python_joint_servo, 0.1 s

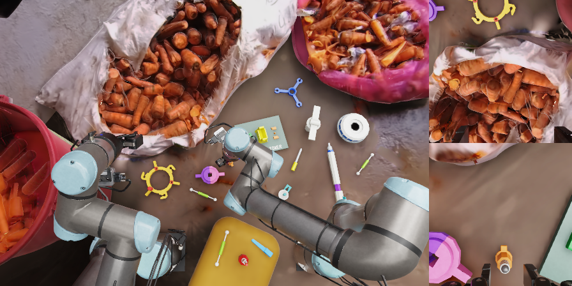R joints -33 -97 -120 -52 90 -160, 367 26 82, 0 0 -100, 60 -80 0, 38. L joints 73 -127 112 -103 -81 -16, 369 361 424, 50 0 -87, -1 100 0, 88. Camera 139 92 1265, 24 0 -97, 0 -100 0
right.servo_j([-0.572, -1.701, -2.091, -0.916, 1.572, -2.790])
right.gripper.move(0.038)
left.servo_j([1.270, -2.224, 1.949, -1.797, -1.422, -0.273])
left.gripper.move(0.088)

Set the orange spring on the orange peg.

right.servo_j([-0.568, -1.694, -2.099, -0.916, 1.572, -2.785])
